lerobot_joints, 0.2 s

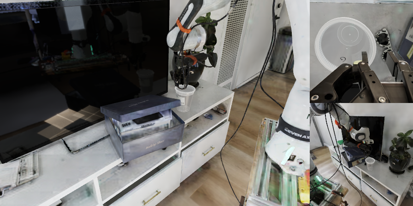R joints -16 29 -12 -117 9 147 -15, 528 -278 190, 0 1 -100, 32 95 1, 35. Camera 124 688 686, 43 -74 -51, -86 -50 0
{"j1.pos": -15.9, "j2.pos": 28.7, "j3.pos": -11.9, "j4.pos": -117.4, "j5.pos": 9.3, "j6.pos": 147.3, "j7.pos": -14.8, "grip.pos": 40}

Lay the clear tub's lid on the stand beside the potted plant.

{"j1.pos": -15.9, "j2.pos": 29.5, "j3.pos": -11.7, "j4.pos": -117.1, "j5.pos": 9.5, "j6.pos": 147.9, "j7.pos": -14.8, "grip.pos": 40}
